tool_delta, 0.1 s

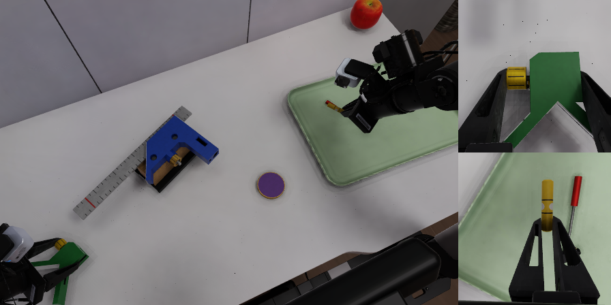R 250 603 372, -33 88 34, 58 -10 81, 9. L -311 647 84, 54 67 51, 76 -14 -63, 62. Camera 687, 0 91 41, 100 0 0

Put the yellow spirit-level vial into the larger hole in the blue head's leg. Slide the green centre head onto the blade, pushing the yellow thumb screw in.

R523470496501500500491 L501502492499498488488
